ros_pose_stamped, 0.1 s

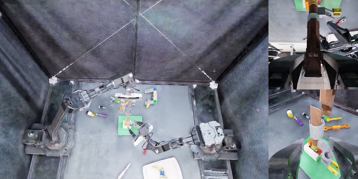R 81 8 121, 67 69 -28, 72 -69 0, 46. L 133 33 207, -72 -1 -70, 1 -100 -1, 24. Camera -214 17 1256, 43 -1 -90, 2 -100 3
right_pose: {position: {x: 0.0807, y: 0.0077, z: 0.1209}, orientation: {x: -0.735, y: -0.314, z: -0.553, w: 0.233}}
right_gripper: {position: 0.0460}
left_pose: {position: {x: 0.1332, y: 0.0330, z: 0.2074}, orientation: {x: 0.921, y: 0.007, z: -0.390, w: 0.000}}
left_gripper: {position: 0.0238}

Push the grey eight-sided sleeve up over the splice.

right_pose: {position: {x: 0.0856, y: 0.0121, z: 0.1208}, orientation: {x: -0.735, y: -0.314, z: -0.554, w: 0.233}}
right_gripper: {position: 0.0468}
left_pose: {position: {x: 0.1339, y: 0.0330, z: 0.2059}, orientation: {x: 0.921, y: 0.008, z: -0.390, w: 0.000}}
left_gripper: {position: 0.0000}
